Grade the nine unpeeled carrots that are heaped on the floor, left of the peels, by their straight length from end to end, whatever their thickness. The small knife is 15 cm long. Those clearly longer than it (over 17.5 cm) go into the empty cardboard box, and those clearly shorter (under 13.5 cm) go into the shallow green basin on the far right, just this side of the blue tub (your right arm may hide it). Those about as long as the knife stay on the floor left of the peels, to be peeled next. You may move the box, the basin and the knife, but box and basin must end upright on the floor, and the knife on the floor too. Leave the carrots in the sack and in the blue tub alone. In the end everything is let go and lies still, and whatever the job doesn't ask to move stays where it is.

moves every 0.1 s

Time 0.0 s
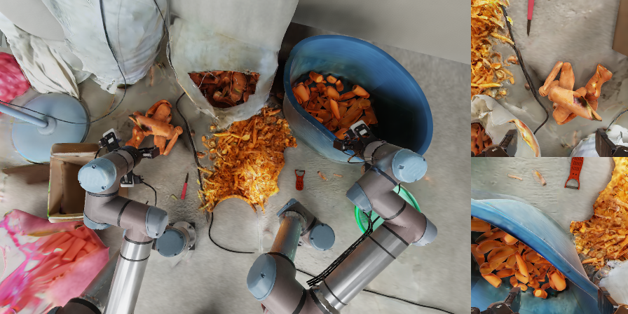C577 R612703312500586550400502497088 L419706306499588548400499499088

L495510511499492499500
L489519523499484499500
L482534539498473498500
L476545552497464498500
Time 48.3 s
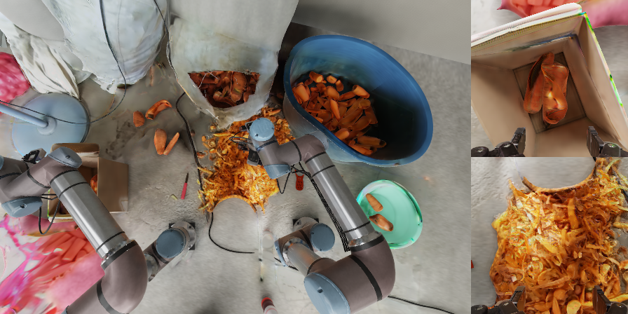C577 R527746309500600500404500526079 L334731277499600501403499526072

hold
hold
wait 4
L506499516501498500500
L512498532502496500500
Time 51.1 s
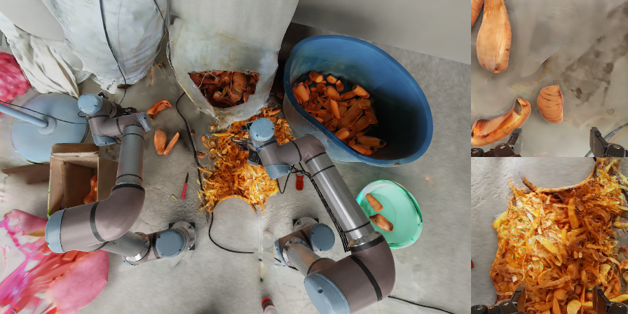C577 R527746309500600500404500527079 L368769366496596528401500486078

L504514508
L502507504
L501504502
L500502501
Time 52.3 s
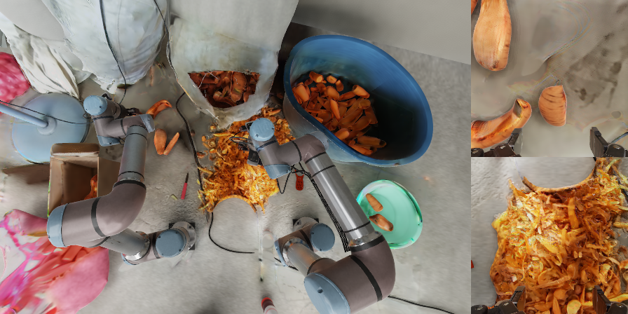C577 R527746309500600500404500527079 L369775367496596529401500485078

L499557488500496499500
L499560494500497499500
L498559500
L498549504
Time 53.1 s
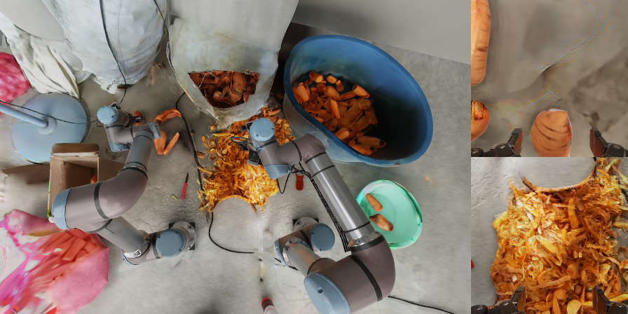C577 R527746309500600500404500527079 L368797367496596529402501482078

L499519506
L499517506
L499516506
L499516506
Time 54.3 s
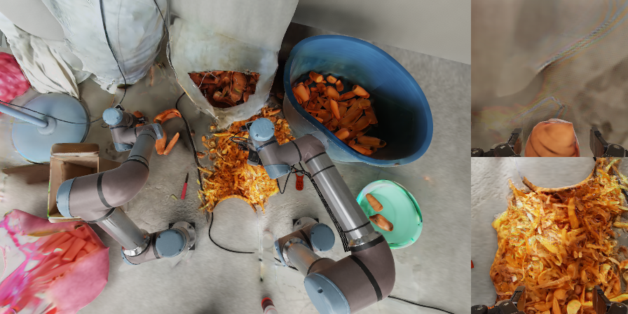C577 R527746309500600500404500527079 L368807370496596528402501482071

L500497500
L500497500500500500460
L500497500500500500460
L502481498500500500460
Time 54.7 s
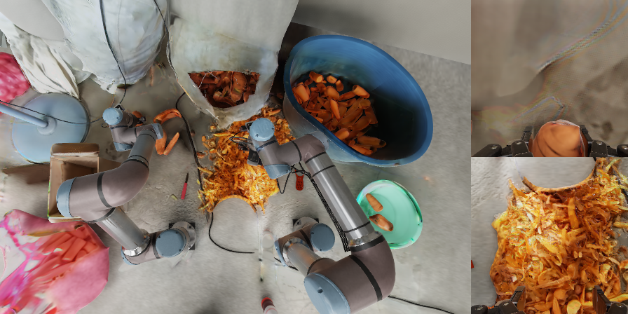C577 R527746309500600500404500527079 L368807370496596528402501482055

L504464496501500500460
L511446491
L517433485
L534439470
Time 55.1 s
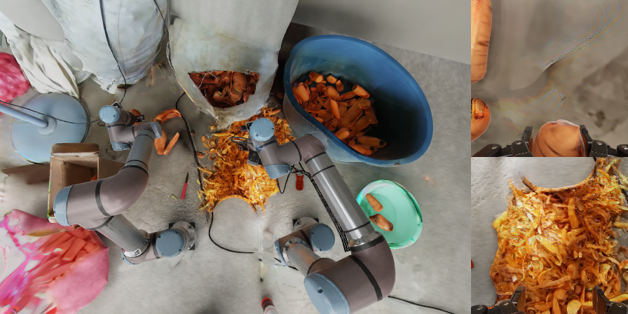C577 R527746309500600500404500527079 L370796368496596529402501482055

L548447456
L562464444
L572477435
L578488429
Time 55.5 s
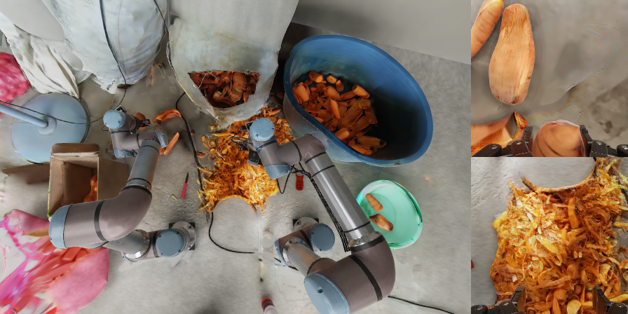C577 R527746309500600500404500527079 L384786356496596529402501482055

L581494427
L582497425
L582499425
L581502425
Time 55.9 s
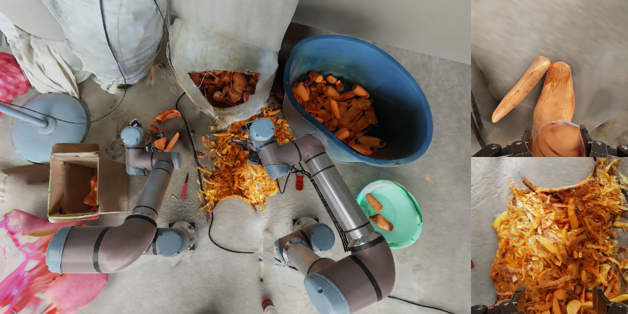C577 R527746309500600500404500527079 L404785338496596529402501482055

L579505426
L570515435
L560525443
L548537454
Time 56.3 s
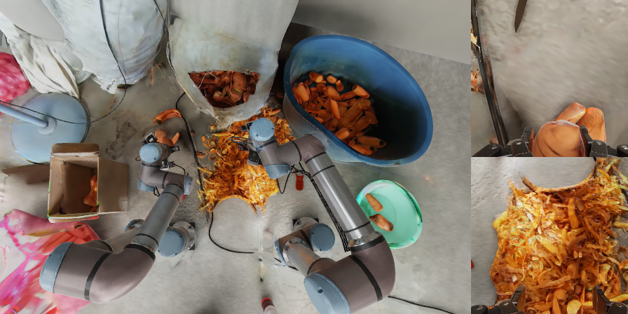C577 R527746309500600500404500527079 L421788322496596529402501482055

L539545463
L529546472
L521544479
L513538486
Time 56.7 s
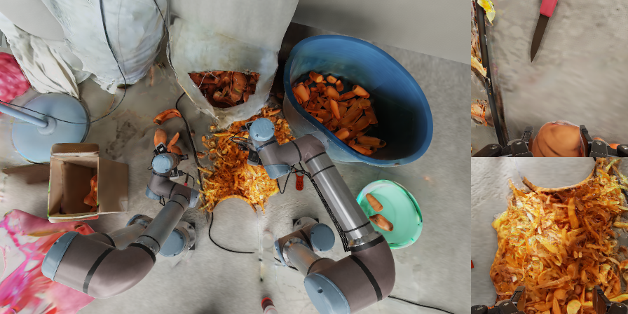C577 R527746309500600500404500527079 L429799315496596529402501482055

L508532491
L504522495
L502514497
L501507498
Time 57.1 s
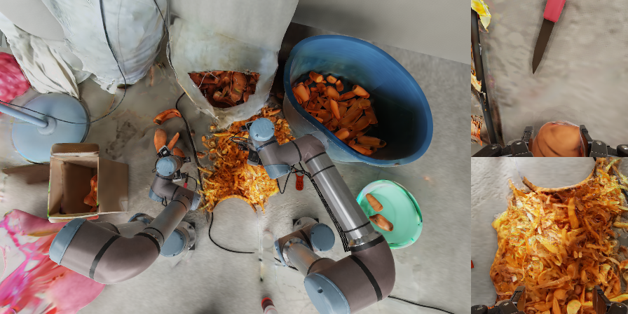C577 R527746309500600500404500527079 L431805313496596529402501482055

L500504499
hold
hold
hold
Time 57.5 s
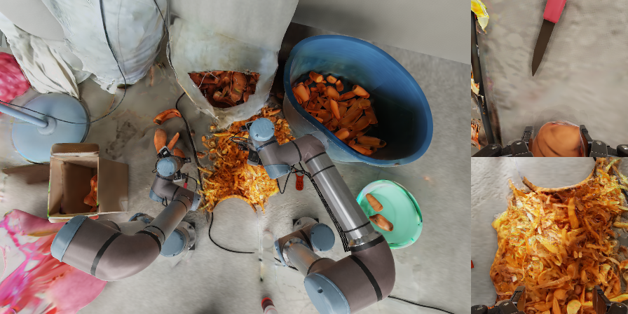C577 R527746309500600500404500527079 L431806313496596529402501482055

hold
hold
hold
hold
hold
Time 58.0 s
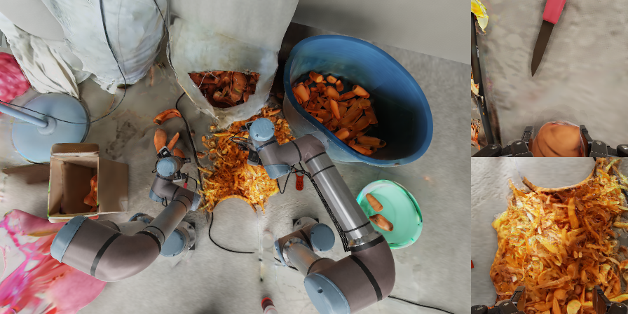C577 R527746309500600500404500527079 L430806313496596529402501482055

hold
hold
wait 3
L500500500499500500520
L500499500499500500520
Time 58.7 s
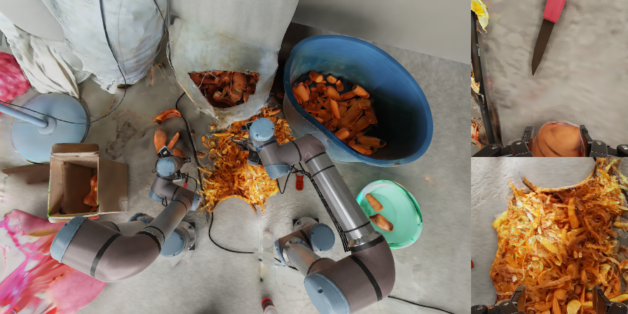C577 R527746309500600500404500527079 L431805313496596529402501482055

L500499500499500500520
R500499500 L500499499500500500520
R484504502500498500500 L501484498500500500516
R469508504500496500500 L501469496
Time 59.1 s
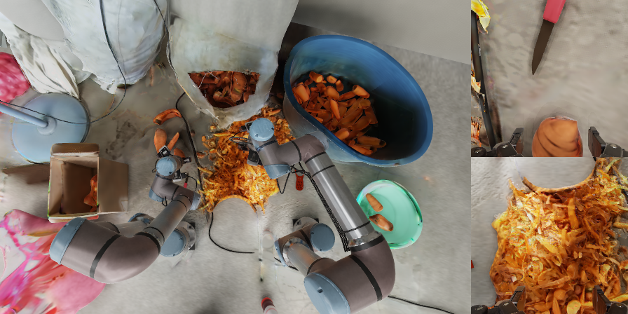C577 R526746309500600500403500526079 L431804313496596529402501482075

R446515506500493500500 L500448495
R427520509500491500500 L499432494
R413524510500489500500 L491421494
R404526511500488500500 L483415493
